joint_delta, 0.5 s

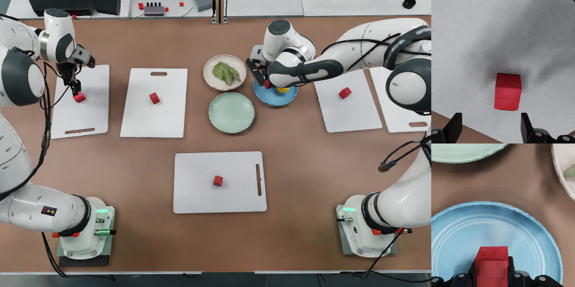R joints 10 38 23 -103 -30 135 -66, 570 -210 53, 7 -9 -99, 90 44 3, 32. L joints -14 29 21 -114 13 127 44, 537 666 73, -25 32 -92, -74 -67 -3, 67. Camera -92 26 1038, 36 1 -93, -1 -100 -1

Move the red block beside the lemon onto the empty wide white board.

R433388546445569440443468 L578400465365392641637501
